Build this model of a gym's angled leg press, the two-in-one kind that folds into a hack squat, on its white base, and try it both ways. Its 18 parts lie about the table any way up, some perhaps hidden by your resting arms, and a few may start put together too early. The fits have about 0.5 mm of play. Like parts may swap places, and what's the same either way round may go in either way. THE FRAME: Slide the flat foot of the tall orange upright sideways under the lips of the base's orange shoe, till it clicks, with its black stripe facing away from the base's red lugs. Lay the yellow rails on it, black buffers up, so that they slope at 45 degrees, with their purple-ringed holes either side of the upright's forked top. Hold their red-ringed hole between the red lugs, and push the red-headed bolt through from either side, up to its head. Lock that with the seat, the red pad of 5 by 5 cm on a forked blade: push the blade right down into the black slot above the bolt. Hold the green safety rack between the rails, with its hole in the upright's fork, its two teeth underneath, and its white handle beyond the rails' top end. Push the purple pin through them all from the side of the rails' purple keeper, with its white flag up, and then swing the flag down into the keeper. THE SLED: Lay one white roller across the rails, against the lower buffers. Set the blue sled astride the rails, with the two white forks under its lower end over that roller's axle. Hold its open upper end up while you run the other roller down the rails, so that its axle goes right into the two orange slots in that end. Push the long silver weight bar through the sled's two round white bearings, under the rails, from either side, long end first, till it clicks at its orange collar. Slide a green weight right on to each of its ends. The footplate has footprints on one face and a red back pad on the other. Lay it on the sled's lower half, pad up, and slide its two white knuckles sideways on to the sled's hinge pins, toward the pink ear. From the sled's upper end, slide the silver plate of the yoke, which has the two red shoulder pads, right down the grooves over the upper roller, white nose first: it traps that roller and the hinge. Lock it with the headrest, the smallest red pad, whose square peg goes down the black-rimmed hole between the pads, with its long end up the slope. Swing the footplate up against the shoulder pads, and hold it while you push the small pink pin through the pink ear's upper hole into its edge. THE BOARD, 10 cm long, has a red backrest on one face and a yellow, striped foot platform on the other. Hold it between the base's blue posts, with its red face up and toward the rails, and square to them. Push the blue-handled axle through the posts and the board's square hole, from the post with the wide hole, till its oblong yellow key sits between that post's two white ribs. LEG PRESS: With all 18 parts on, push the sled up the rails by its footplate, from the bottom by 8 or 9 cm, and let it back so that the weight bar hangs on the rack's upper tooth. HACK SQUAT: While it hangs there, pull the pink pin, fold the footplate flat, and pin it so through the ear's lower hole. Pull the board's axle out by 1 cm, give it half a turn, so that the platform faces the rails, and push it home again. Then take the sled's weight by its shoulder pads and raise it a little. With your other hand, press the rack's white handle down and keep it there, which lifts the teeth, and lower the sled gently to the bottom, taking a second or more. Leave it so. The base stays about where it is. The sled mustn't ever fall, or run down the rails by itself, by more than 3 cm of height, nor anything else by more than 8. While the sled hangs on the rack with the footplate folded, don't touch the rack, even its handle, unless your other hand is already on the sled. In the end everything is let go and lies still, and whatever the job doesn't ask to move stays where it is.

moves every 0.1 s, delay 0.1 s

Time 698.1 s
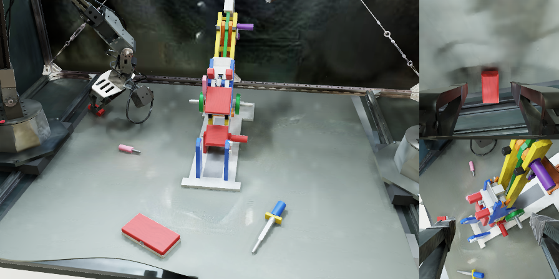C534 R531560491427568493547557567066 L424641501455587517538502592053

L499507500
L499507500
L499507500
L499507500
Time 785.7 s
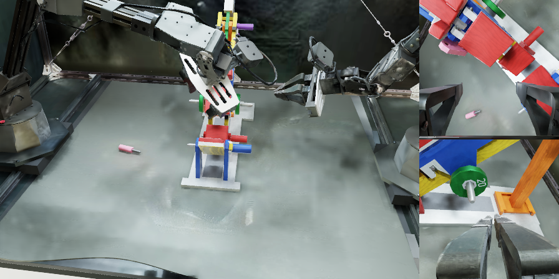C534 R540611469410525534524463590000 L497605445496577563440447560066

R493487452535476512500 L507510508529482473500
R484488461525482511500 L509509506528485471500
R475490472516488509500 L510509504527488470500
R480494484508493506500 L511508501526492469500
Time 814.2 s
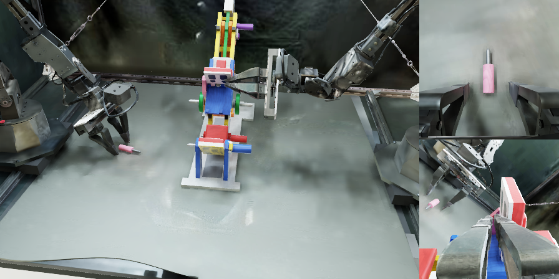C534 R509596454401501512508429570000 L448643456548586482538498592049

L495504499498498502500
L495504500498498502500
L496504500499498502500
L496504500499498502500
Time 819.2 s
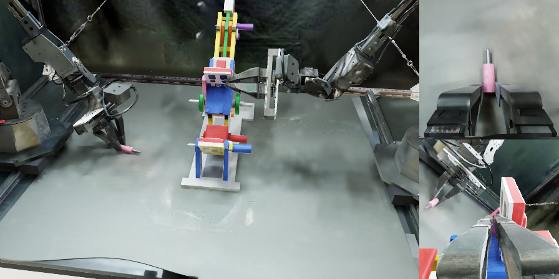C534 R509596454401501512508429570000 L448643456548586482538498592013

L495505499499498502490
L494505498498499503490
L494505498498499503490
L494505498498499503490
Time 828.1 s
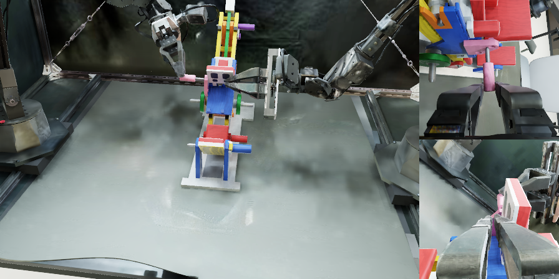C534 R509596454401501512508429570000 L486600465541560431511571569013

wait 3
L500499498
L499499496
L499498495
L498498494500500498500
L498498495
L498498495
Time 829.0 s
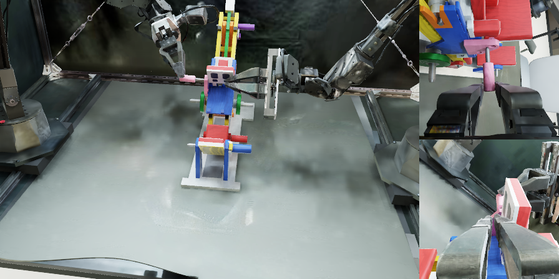C534 R509596454401501512508429570000 L486600465541560431511572569013

L499497496
L499497496
L499498496
L499497496
L499497496
L499497496
L499497496
L499497496
L499497496
L499498497
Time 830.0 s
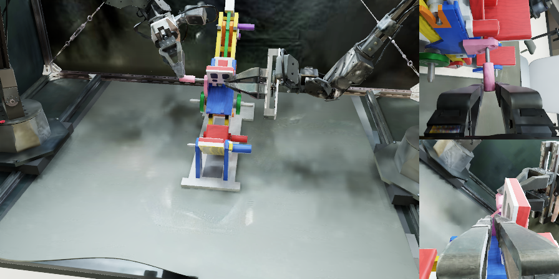C534 R509596454401501512508429570000 L486600465541560431511572569013

L499499497
L499499497
L499499497
L499499497
L500498497
L500499497
L500499498
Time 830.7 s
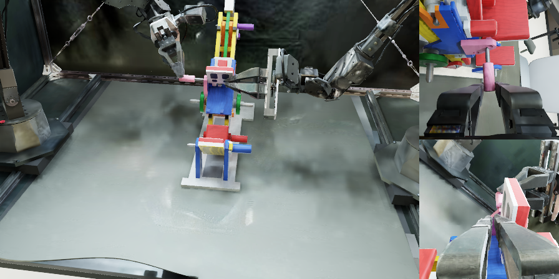C534 R509596454401501512508429570000 L486600464542560431512571569013

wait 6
L502501500
L505501499
L507500499
L509501499
L510502499
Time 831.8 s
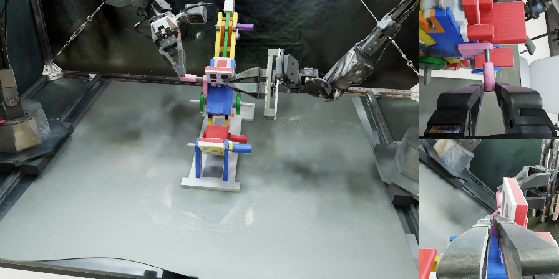C534 R509596454401501512508429570000 L487599464542560432512571569013

L511502499
L511502498
L510501498
L509502498
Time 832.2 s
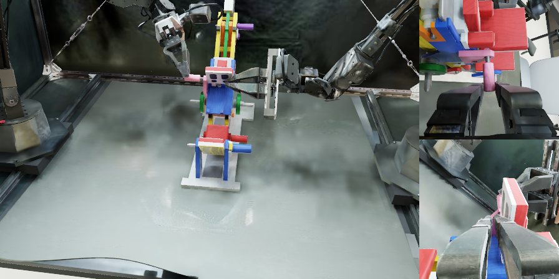C534 R509596454401501512508429570000 L489599464542560432512571570013

L500500500500500500500
L500500500
hold
hold
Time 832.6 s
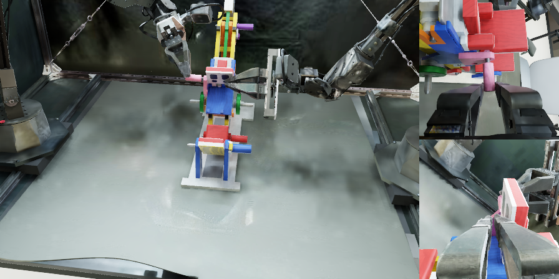C534 R509596454401501512508429570000 L490599464542560432512571570013

hold
L503500501
L506500501500501501500
L507499501
L507500501
L508500500
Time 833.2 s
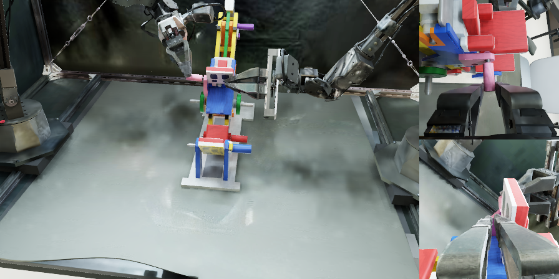C534 R509596454401501512508429570000 L490599464541560432513571570013

L508501500
L509500500
L509501500
L507501500
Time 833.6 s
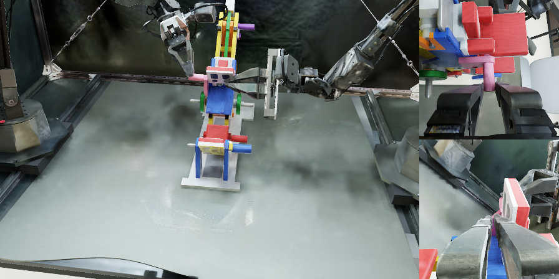C534 R509596454401501512508429570000 L492599464541561431513571570013

L500500500
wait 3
L502500500
L504501500
L506501500
L508501500
L509501499
L500500500
L500500500
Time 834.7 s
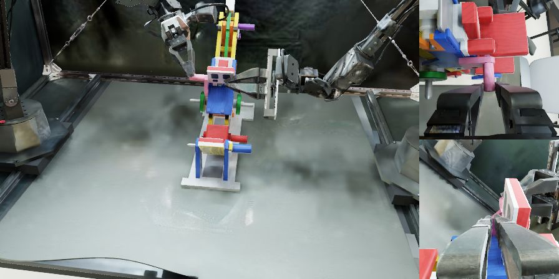C534 R509596454401501512508429570000 L492599464540560431512571570013

hold
hold
hold
L501500500500501500528
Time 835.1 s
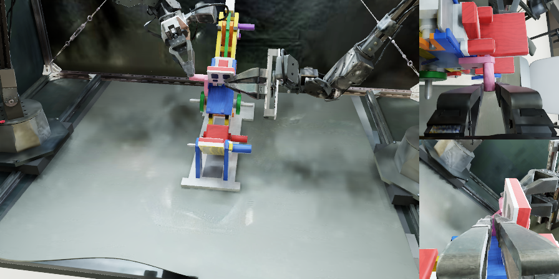C534 R509596454401501512508429570000 L492599464541560431512571570013

L501500500500501500528
L500500500500501500518
R500500498
R500501498
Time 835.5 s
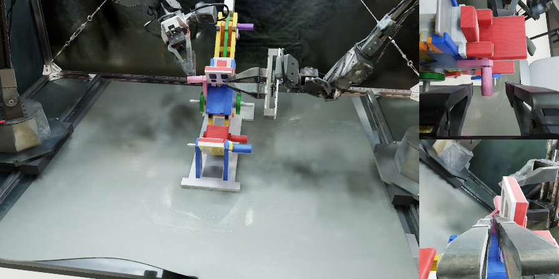C534 R509596454401501513508429570000 L492599463541560431512571569039

R499500498
R499500498
R500501498
R500500498 L501501502
R500501498
hold
R499500498 L500502501
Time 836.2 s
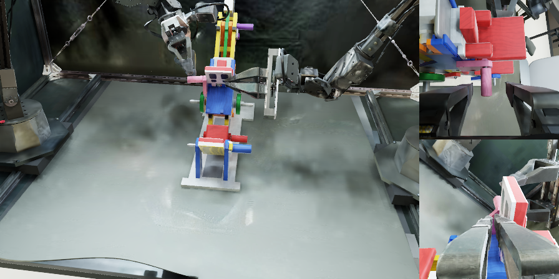C534 R509596454401501513508429570000 L492598463540560431513571569040

R499500498
R499500498
R500501498
R499500498
hold
R500501498
R500501498
R499500498
R499500498
R500501498
R500501498
R499500498
R499500498
R499500498
R500501498
R499500498
R500501498
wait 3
L498496504
L495493508
L493490513
L491487516
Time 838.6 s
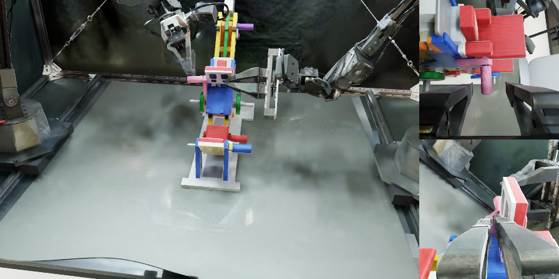C534 R509596454401501512508429570000 L491598464539560430513571569040

L490483518
L489480520
L492484514
L495489508
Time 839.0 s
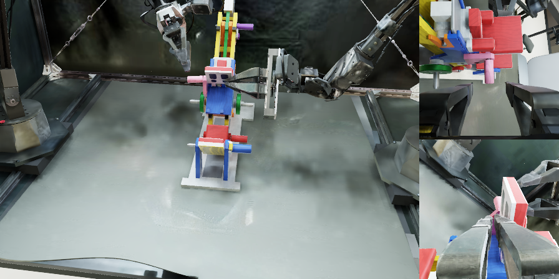C534 R509596454401501512508429570000 L488594470539560430513571569040

L498492503
L499493502
L499493502
L499494502
L499494502
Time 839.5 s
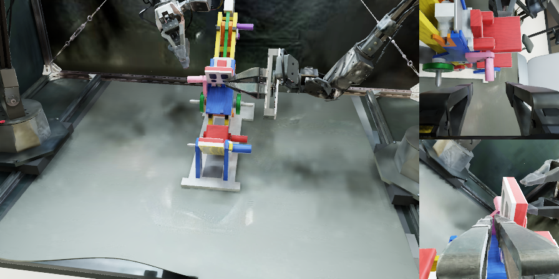C534 R509596454401501512508429570000 L488593471539560430513571569040

L499496502
L499497502
L499497502
L500497501
L500498501
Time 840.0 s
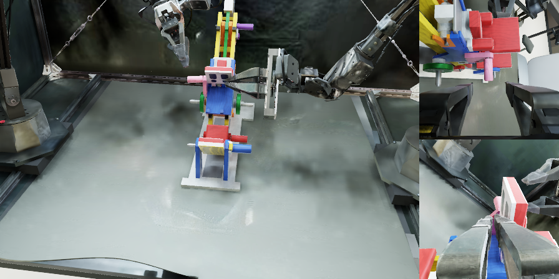C534 R509596454401501512508429570000 L488593471540560431513571569040

L500498501
L500498501
L500498501
L500498501
L500498501
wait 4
R500501500 L495500501
R500502502 L492500501
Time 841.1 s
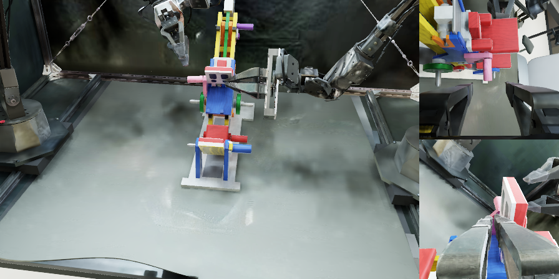C534 R509596454401501512508429570000 L488592471540560431513571569040

R500502502 L489502501
R500502502 L488504500
R500502503 L488504499
R501501504 L490504499
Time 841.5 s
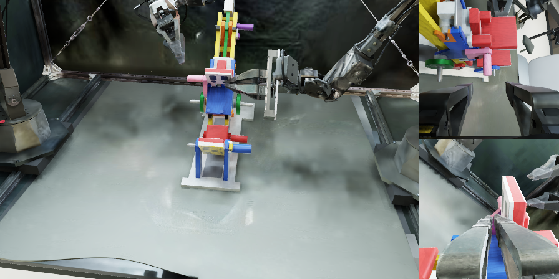C534 R509597454401501512508429570000 L485591472541560432513570570040

R501500503 L493504499
R501502504 L495504498
R501503505 L497504497
R501504506 L497504498
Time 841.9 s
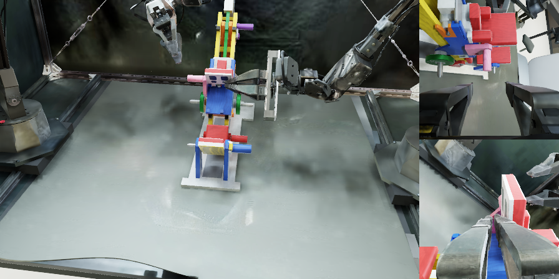C534 R509598454401501512508429570000 L483591472541560432513570570040

R501503506 L497504498
R501504506 L497504498
R501503506 L497504498
R500503505 L497504498
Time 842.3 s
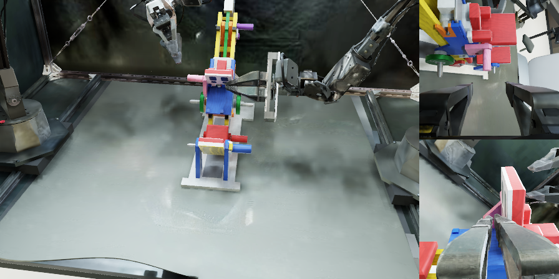C534 R509599456401501512508429570000 L483591472541560432513570570040

R500503505 L498503498
R501503506 L499501498
R501503505
R500503505
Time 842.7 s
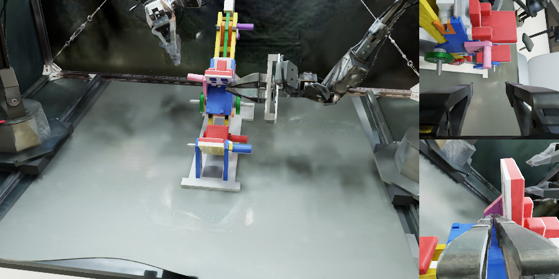C534 R510601457401501512508429570000 L483592472540560431513571569040

R500503505
R500501504
R499498503
R499498503
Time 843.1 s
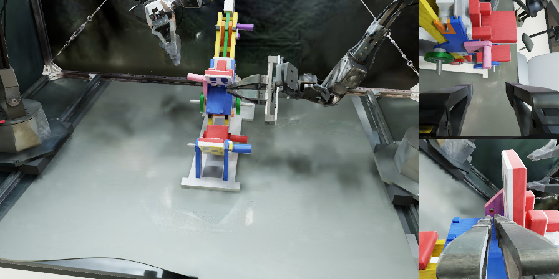C534 R510602458401501512507429570000 L483592472540560431513571569040

R499498502
R499498502
R499498502
R499498502
R499498502
R499498502
R499498502
R499498502
R499498502
R499499501
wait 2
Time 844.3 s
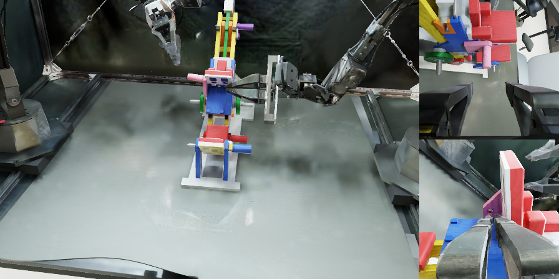C534 R510602458401501512508429570000 L483592472540560431513571569040

hold
R500496504
R501492507
R501490510
R501487510
R502485513
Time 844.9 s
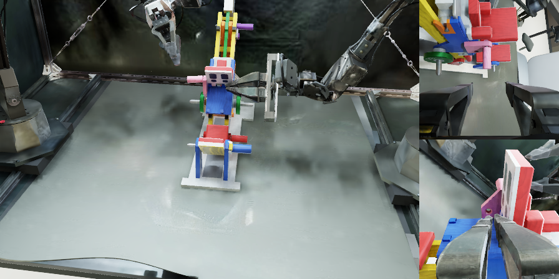C534 R510601459401502511506430571000 L483592472540560431513571569040

R502484515502502502500
R503483518502503502500
R503482519502503502500
R503481521501503503500
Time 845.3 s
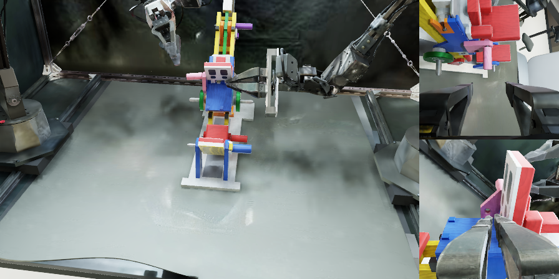C534 R510599460400503509504429571000 L483592472540560431513571569040

R503480520501503503500
R503480520502503502500
R503481520502503502500
R503481520501503502500
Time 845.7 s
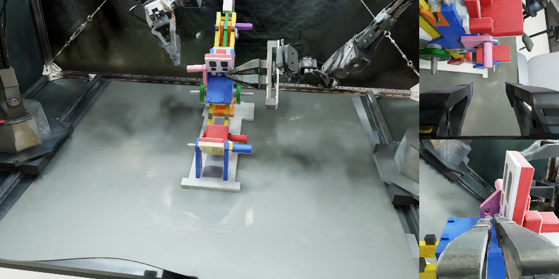C534 R511596464400503509504429571000 L483592472540560431513571569040

R503481520501503502500
R503481520502503503500
R503482520502503502500
R503481520501503502500
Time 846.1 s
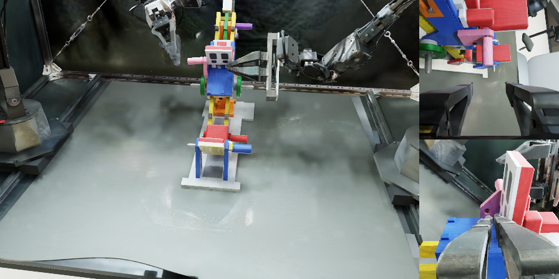C534 R511592467400503509504429570000 L483592472540560431513571569040

R504480520501504502500
R504481520501504502500
R504480521502503503500
R503481520502503503500
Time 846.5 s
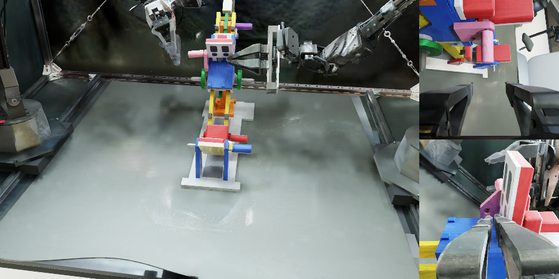C534 R511589470400503509504430571000 L483592472540560431513571569040

R503480520502503503500
R504484517501503502500
R504488514501503502500
R503489511502503502500
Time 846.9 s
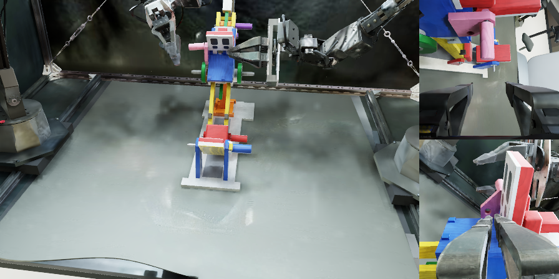C534 R512587473400502509505429571000 L483592472540560431513571569040

R503490511501504502500
R503490511501504502500
R502490511501503502500
R502490510501503502500
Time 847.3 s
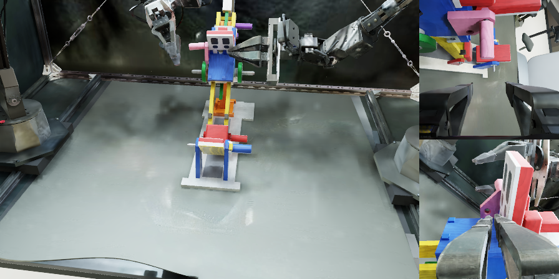C534 R512586473400503509505429570000 L483592472540560431513571569040

R503491510501503502500
R503490510501503502500
R503490510501503502500
R502492509501503502500
R502494507501503503500
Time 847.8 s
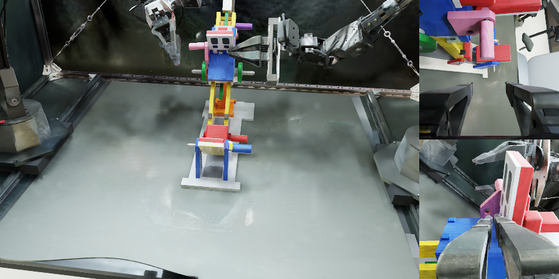C534 R512586473400503509504429570000 L483592472540560431513571569040

R501495505501503503500
R502497504501503502500
R501500501
R501502498
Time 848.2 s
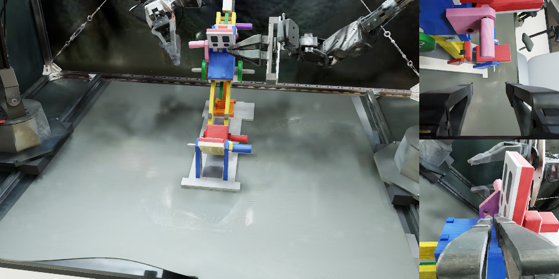C534 R512586474401501511507428569000 L483592472540560431513571569040

R501504497
R500505496
R501504497
R501505496
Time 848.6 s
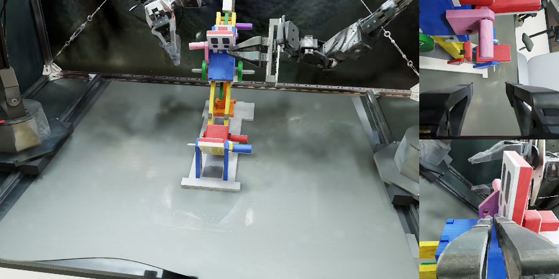C534 R512586473401500512508428569000 L483592472540560431513571569040

R501504496
R500504496
R501505496
R501504496
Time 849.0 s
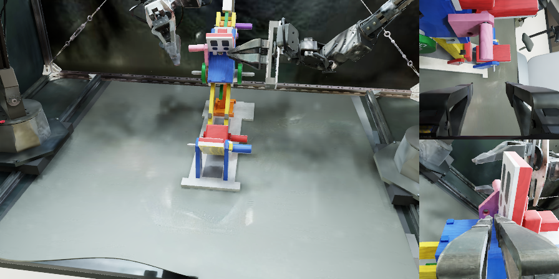C534 R511587472401500512508428569000 L483592472540560431513571569040

R501505496
R500504496
R500506495
R501505495
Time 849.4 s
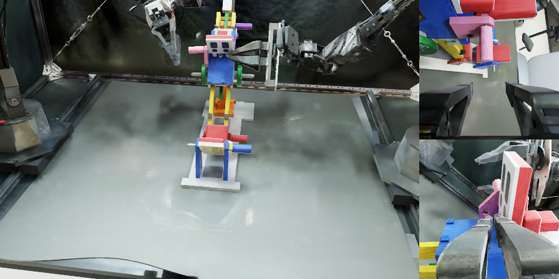C534 R511588472401500512508428569000 L483592472540560431513571569040

R501505496
R501505495
R501505495
R501505496
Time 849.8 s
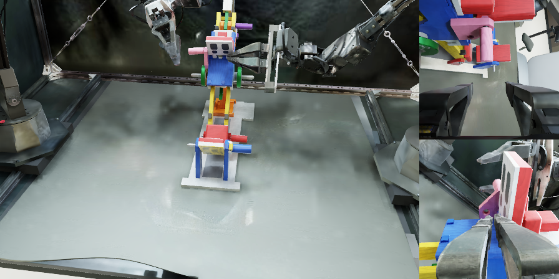C534 R511589471401500512509428569000 L483592472540560431513571569040

R501505495
R501504496
R501504496
R501504496
R500503496
R500504496
R501504496
R501504496
R501504496
R501504496
R501504496
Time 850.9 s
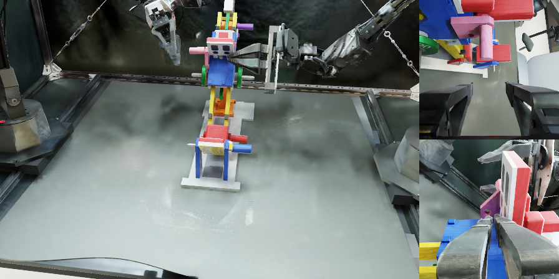C534 R511589471401500512509428569000 L483592472540560431513571569040

R501504496
R500503497
R500502497
R500501498
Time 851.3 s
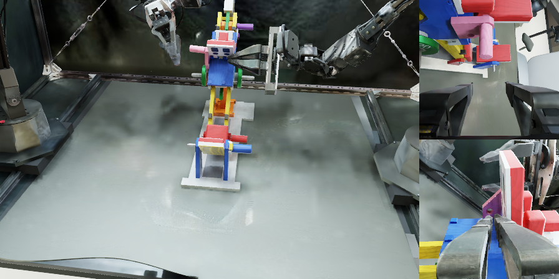C534 R511590470401500512509428569000 L483592472540560431513571569040

R500502498
hold
R500501498
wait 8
L496489507499494495487
L493477515497489489487
L495472525497479480493
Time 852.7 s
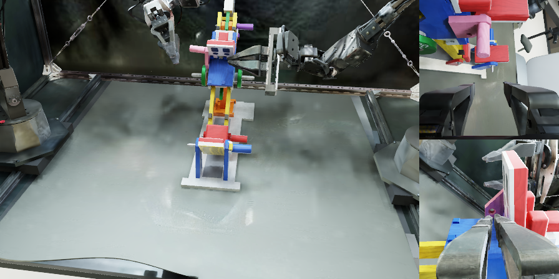C534 R511590470401500512508428569000 L482590472544558431513571569032

L498474530497471475500
L507486522498472479500
L514496514498477485500
L512501506499488492500
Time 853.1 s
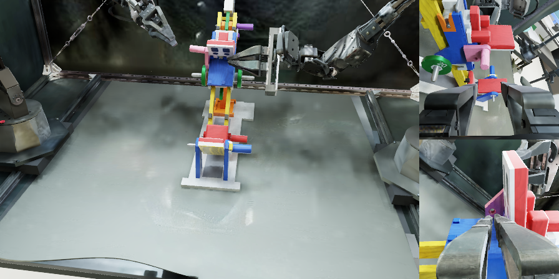C534 R511590470401500512508429569000 L482583480575541448511570571028

L506500502499495497500
L502500500
hold
hold
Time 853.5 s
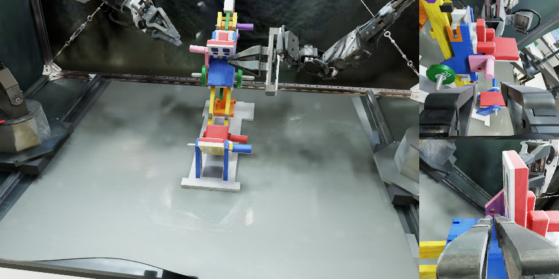C534 R511590470401500512508428569000 L484583481581537454509570571028

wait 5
R500499500 L503501499
R499497499 L505502498
R500497499 L505503497
R500497499 L505503498
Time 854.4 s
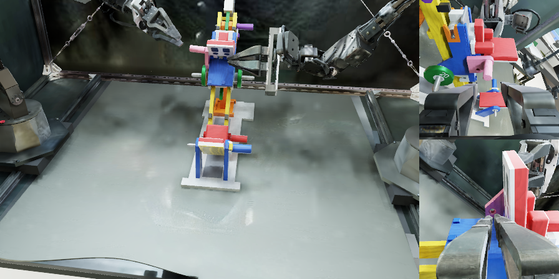C534 R511590470401501512508428569000 L485583480581536453509570571028

R500497499 L505504499
R499497498 L505505499
R499496498 L505504499
R499497498 L505504499
